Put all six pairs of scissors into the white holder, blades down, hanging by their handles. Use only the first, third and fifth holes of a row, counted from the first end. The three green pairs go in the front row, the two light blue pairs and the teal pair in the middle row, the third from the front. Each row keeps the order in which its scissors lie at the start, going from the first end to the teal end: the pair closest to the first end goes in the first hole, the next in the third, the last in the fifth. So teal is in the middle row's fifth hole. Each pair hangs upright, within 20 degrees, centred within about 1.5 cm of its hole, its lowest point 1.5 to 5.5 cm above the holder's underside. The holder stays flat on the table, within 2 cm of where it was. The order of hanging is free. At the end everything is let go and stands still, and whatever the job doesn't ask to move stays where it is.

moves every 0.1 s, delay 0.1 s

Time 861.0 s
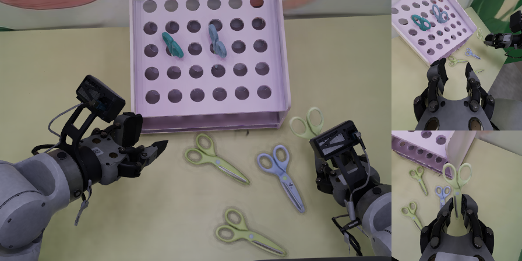C576 R553732303462560570587497549018e592697181 L489710302573551546567461437042e426692197

R474486495515493507490 L537504495496509491500
R478489496515493507490 L537504496496508493500
R479492496515494507490 L537503496497507493500
R482495496515494506490 L537502498497506494500
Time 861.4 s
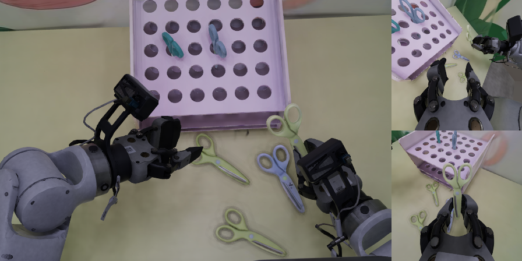C576 R543725302450536578583493556018e593695176 L503711300582545535555451433042e432694203

R482496496515493506490 L537502499497505495500
R485497497514494506490 L535500502498504496500
R487498498513494505490 L532500503499504496500
R490499500510496504490 L528499506500503497500
